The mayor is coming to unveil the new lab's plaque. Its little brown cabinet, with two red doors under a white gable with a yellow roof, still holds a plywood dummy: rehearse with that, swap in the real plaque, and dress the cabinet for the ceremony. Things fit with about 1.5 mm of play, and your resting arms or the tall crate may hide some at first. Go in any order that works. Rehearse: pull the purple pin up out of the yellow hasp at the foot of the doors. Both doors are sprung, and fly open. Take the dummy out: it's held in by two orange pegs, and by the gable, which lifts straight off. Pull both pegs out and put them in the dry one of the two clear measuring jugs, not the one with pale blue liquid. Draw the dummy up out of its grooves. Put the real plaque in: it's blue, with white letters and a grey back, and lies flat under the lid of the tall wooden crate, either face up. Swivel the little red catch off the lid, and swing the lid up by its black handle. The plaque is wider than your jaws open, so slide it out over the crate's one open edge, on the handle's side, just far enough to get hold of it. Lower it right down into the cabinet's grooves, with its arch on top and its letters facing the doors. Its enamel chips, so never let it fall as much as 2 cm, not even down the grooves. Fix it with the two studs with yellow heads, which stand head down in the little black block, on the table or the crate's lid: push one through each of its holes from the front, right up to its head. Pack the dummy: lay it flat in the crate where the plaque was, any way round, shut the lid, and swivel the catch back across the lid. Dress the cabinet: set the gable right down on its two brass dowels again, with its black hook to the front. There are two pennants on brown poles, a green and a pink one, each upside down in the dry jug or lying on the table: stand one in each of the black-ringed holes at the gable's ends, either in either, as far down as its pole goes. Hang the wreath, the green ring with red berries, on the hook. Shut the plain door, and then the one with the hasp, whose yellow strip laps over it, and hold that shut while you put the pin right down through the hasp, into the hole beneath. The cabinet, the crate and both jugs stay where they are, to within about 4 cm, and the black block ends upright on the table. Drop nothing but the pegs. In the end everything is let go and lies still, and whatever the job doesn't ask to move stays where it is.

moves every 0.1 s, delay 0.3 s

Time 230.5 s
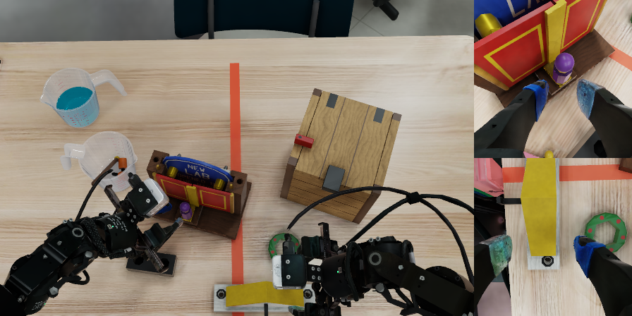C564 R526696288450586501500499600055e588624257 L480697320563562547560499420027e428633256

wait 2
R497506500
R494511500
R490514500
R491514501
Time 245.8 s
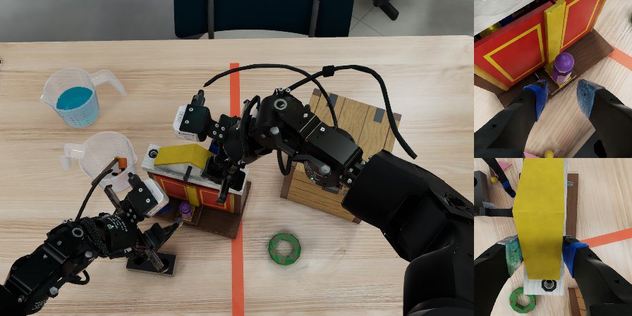C564 R493677331452587509523503597032e559626292 L480697320563562547560499420027e428633256

R501504500
R502507500
R502507500
R501506500
R500500500
hold
hold
hold
R501504500
R502507500
R501506500
R500500500
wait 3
R502502500
R503502499
R503504499
R504507499
R504506499
R503504499
R503502500
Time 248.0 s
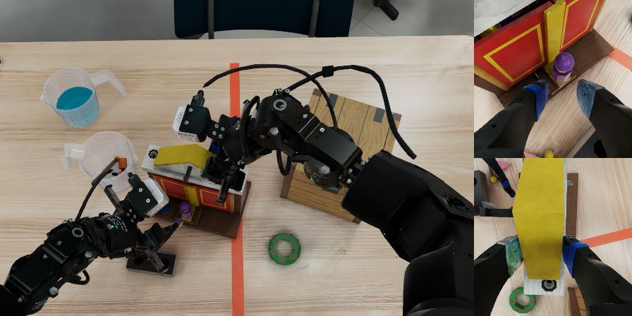C564 R493677331452587509523503597032e559626292 L480697320563562547560499420027e428633256

R503502500
R503502500
R502502500
R502501500
R502501500
R501501500499500500517 L496494492499503507500
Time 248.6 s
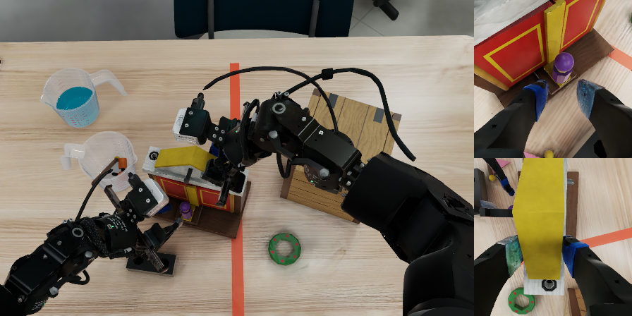C564 R493678331452587509523502597032e559627291 L480697320563562547560499420027e428632256

R501501500499500500517 L492489483499506515500
R507490498500500500513 L493486480499508516500
R511478497 L495487479498508516500
R514473499 L493490481498507517500
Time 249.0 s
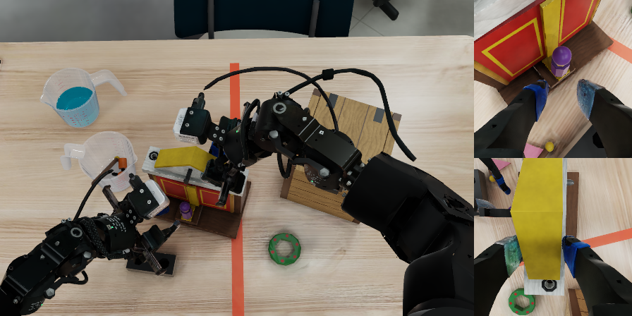C564 R493678331452587509524503597040e559627291 L478696317559567544558503419027e426631255

R512473501 L494491481498508516500
R506482502 L493494483498508516500
R502492502 L493495486498507516500
R500496501 L492496489498506516500
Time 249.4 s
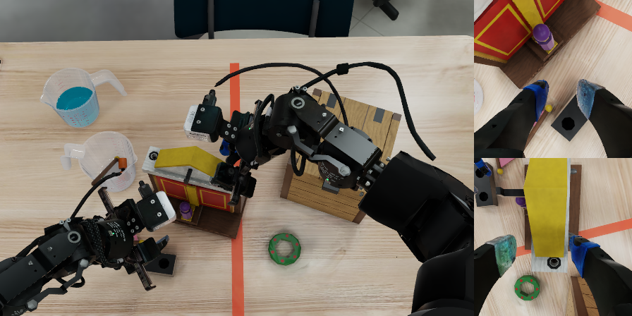C564 R498672329452587507523505597047e563625291 L475692310545582536548513413027e421625253

R501497501 L492498490498507516500
R501497502 L492501492498507517500
R501497502e503493504 L493502493497507516500
R501498502e503493504 L494504496496507515500
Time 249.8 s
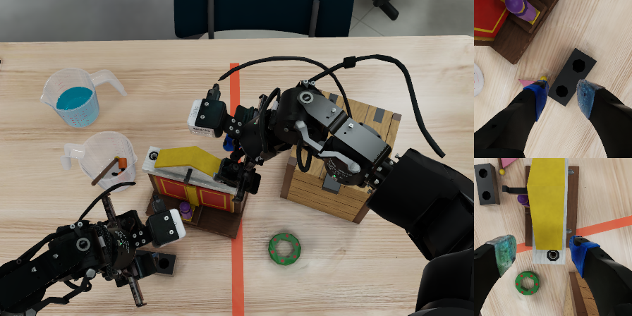C564 R499670329451587508523504597047e565624291 L470691303525592528535518408027e421623254

L491505499497506516500
L489508502497506516500
L487510503495506516500
L485511508495506517500
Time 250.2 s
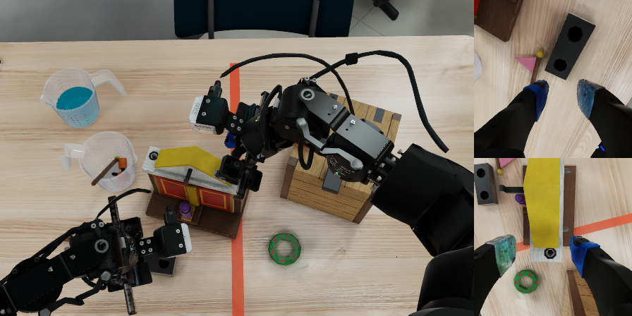C564 R499669330452587509523503597047e566623291 L465692300504598522522520405027e423626257

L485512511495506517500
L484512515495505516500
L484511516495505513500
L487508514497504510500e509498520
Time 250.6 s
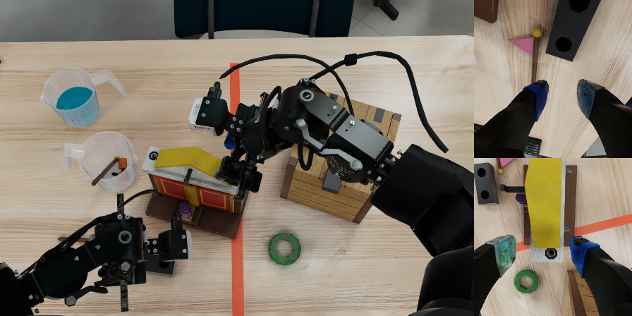C564 R499669330452587508523503597047e566623291 L459697301481597514509516402027e427630262

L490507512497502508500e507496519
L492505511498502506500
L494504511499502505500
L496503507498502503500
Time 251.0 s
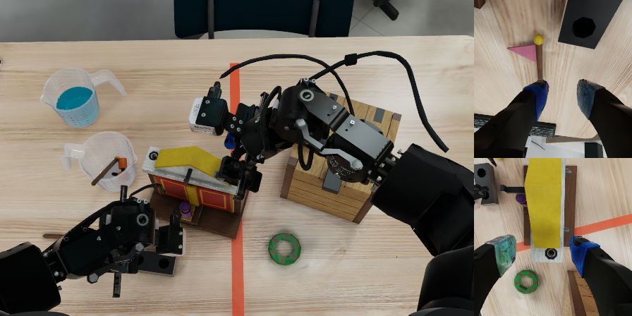C564 R499669330452587508523503597047e566622292 L452701305465593509501510401027e432632269

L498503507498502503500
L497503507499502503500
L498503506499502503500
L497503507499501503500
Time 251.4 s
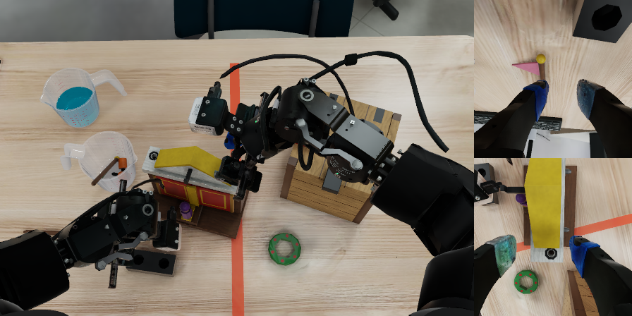C564 R499669330452587508523503597047e566622292 L449703308459591507498507400027e434632272

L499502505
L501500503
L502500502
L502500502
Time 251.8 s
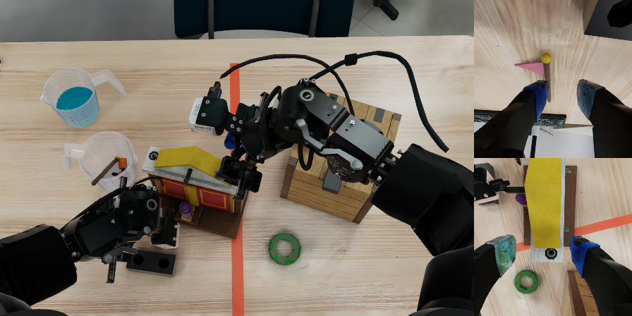C564 R499669330452587509523503597047e566622292 L448704310456589506497505400027e436633274

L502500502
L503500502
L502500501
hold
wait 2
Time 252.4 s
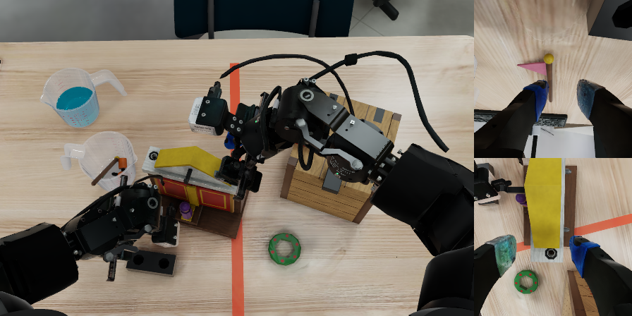C564 R499669330452587509523503597047e566622292 L448704311456589506497505400026e436633274

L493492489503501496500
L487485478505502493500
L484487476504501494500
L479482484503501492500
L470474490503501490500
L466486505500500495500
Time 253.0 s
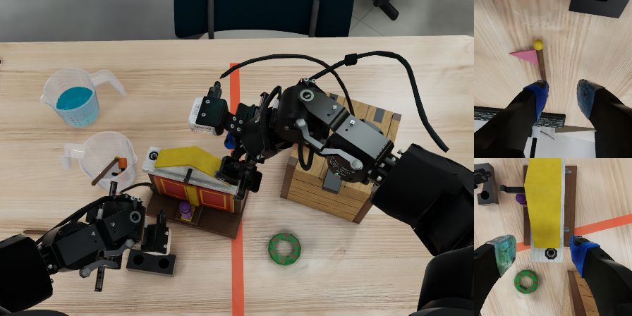C564 R499669330452587509523503597047e566622292 L445700306461591511495510401026e429628269

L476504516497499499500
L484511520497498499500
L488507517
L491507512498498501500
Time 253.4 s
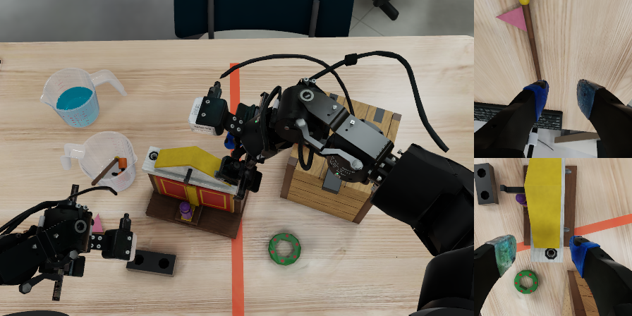C564 R499669330452587509523503597047e566622292 L435695304471595512494511401026e419619263

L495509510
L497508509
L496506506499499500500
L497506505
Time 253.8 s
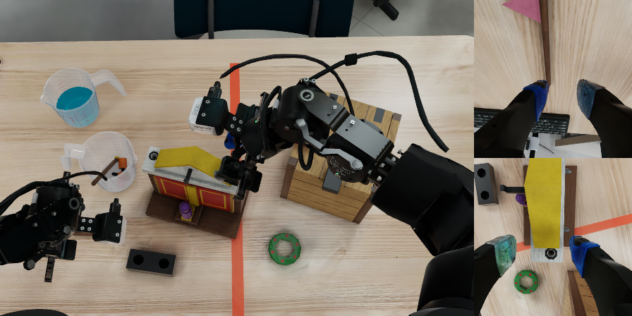C564 R499669330452587509523503597047e566622292 L431699310471595509496508400026e422621267

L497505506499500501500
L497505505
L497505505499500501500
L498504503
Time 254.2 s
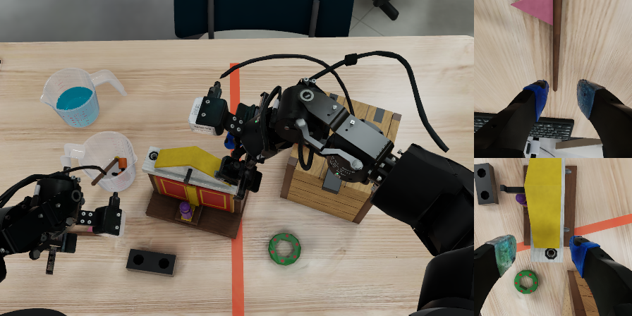C564 R499669330452587509523503597047e566622292 L430702313471596508497507400026e423622270

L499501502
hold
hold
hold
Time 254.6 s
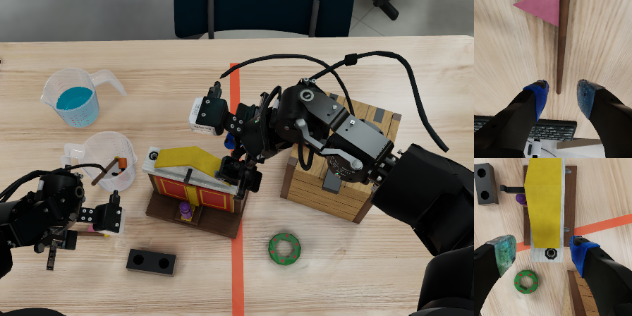C564 R499669330452587509523503597047e566622292 L429703314470595506496506400026e425622272

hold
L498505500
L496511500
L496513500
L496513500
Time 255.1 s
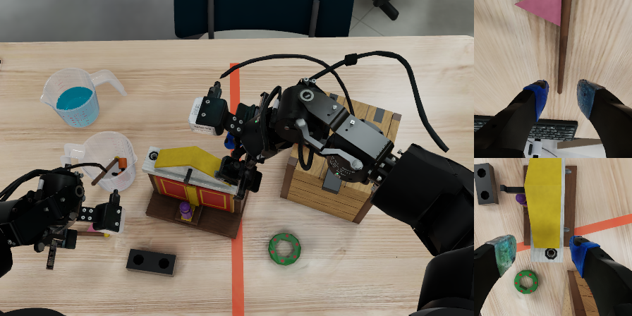C564 R499669330452587509523503597047e566622292 L429704315471595507496506400026e425622272

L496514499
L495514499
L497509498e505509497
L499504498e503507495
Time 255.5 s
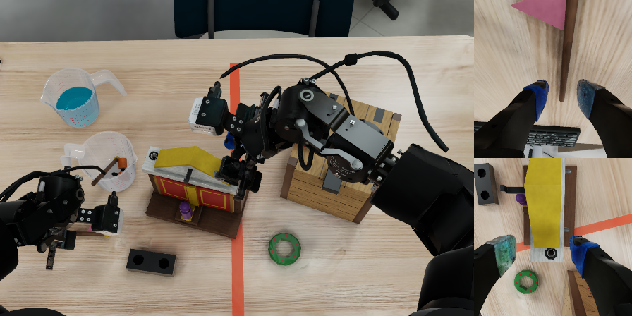C564 R499669330452587509523503597047e566622292 L427708315471595507496506400026e427624273

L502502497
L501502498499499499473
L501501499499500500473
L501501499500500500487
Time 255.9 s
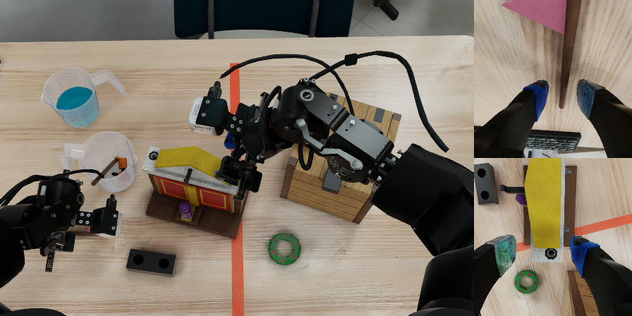C564 R499669330452587509523503597047e566622292 L426711315470595507496506400026e428626273

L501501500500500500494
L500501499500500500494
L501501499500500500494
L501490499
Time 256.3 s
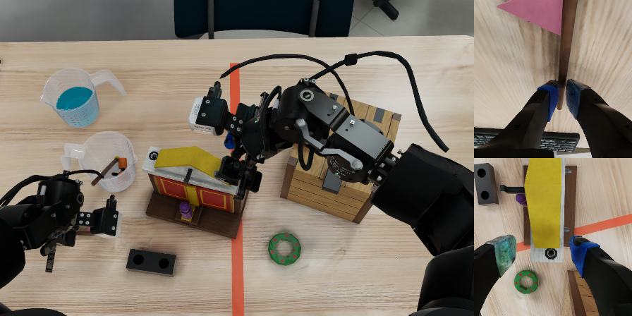C564 R499669330452587509523503597047e566622292 L426711315470595506497505400007e428626273

L500480499
L498484502
L496492505
L498497502
L498497502
L498498502
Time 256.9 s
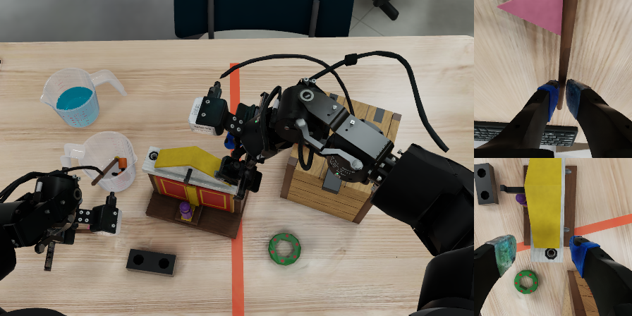C564 R499669330452587509523503597047e566622292 L427707315471596506497505400007e426623273

L497498501
L497498501
L498499501
hold
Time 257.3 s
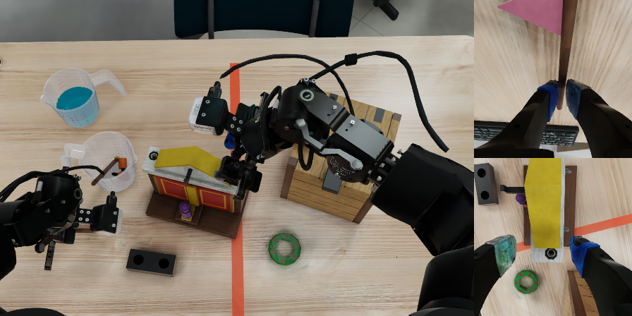C564 R499669330452587509523503597047e566622292 L427707315471595506497505400007e426623273

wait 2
R504486495501503503500 L508495494502498494494
R507472490502507507500 L516489489504495489494
R508470490503507507500 L516489488504495489494
R507472488503506507500 L515489489504496490494
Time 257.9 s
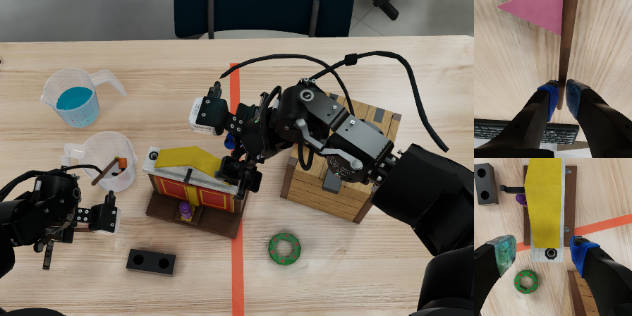C564 R499668330451587509524503597047e567622291 L427706315472596506497506400007e425622272

R508469487503507508500 L516488489505496489494
R509467487503507508500 L516487489505496489494
R504480492502504505500 L511492492502497493494
R505477491502505506500 L513488492503496491494
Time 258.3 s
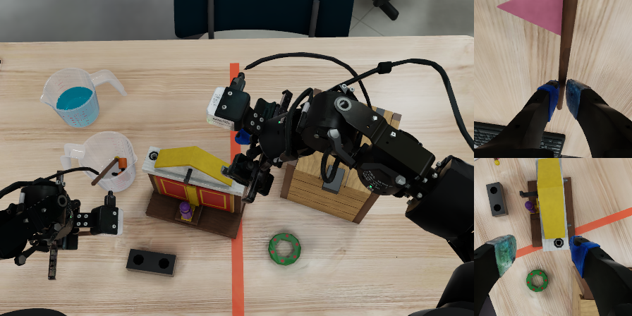C564 R503656326444581518534503594047e575620286 L433701311486598511505512401007e420618267

R509468487502508508500 L519480492506494485494
R506476492503505505500 L521475491507494483494
R500493496e500505495 L520474493506494483494
Re497508498 L521473496506494483494
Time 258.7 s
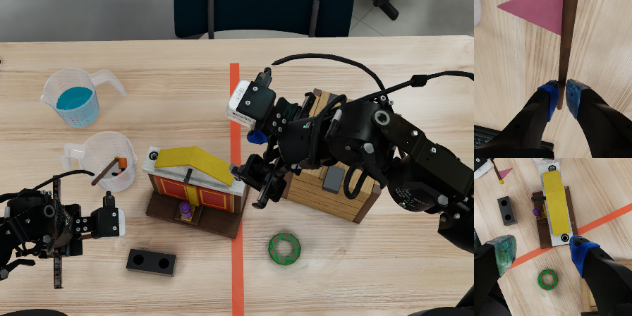C564 R506645322439575526543504590047e582618281 L439696308499599517514516402007e417613262

R498500499 L519473499507494484494
L519473501506494483494
L517474503506494483494
L516474507507494483494
